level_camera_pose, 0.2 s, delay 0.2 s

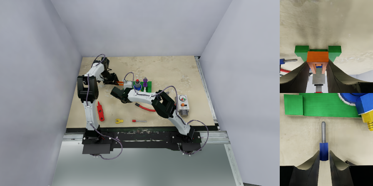R -89 933 462, 7 78 62, 100 -7 -3, 15. L -191 909 593, 26 97 1, 5 -2 100, 30. Camera 966, -1 88 48, 100 1 0
R478733366507578562600493497015 L452727398526597501505498600030

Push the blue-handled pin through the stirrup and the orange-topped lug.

R476732371506573568600495497000 L452726398526596502505496600017
